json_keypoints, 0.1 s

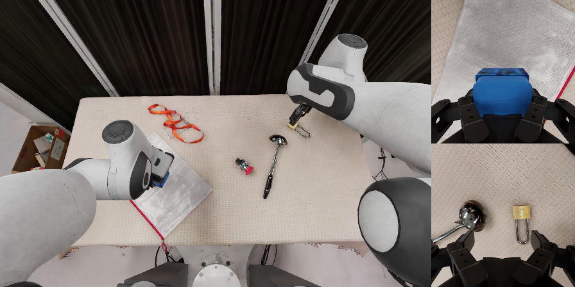R 624 -274 127, -7 6 -100, 69 -72 -10, 79. L 403 236 83, -4 -2 -100, -94 34 3, 59. Camera 196 19 867, 39 1 -92, 2 -100 -1
{"right": {"points": [632.5, -281.7, 246.4, 589.9, -238.5, 131.7, 657.9, -309.3, 122.3]}, "left": {"points": [407.5, 238.9, 202.6, 365.8, 249.6, 83.7, 440.6, 223.0, 81.6]}}

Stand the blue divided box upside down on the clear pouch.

{"right": {"points": [642.0, -288.3, 217.9, 602.1, -251.6, 99.9, 675.1, -318.6, 96.1]}, "left": {"points": [408.0, 236.5, 179.8, 389.4, 242.7, 59.8, 426.3, 229.6, 59.8]}}
